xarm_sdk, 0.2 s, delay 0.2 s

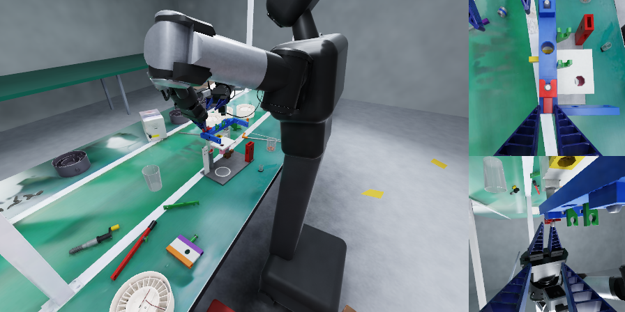R 376 36 292, -19 94 -30, -98 -18 6, 41. L 352 135 242, -6 -49 -87, -99 13 0, 21. Camera -163 769 644, 41 -72 -56, -87 -50 0
right.set_servo_cartesian([376.4, 35.6, 291.9, 169.2, 72.3, -90.0])
right.set_gripper_position(339)
left.set_servo_cartesian([352.3, 134.5, 242.4, -179.8, -29.8, -97.5])
left.set_gripper_position(172)

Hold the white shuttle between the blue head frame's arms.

right.set_servo_cartesian([376.4, 35.6, 292.0, 169.4, 72.3, -89.8])
right.set_gripper_position(345)
left.set_servo_cartesian([380.0, 169.9, 260.1, -172.6, -29.4, -99.6])
left.set_gripper_position(315)
